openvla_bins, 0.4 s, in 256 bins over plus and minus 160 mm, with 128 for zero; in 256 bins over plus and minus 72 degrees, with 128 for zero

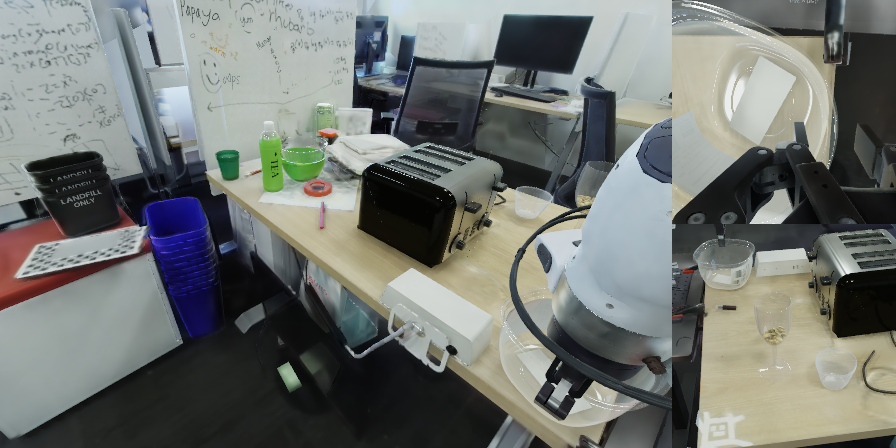R 273 200 397, 20 71 68, -73 57 -38, 40. Camera 468, 3 -84 -54

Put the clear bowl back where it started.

128 128 128 128 128 128 0
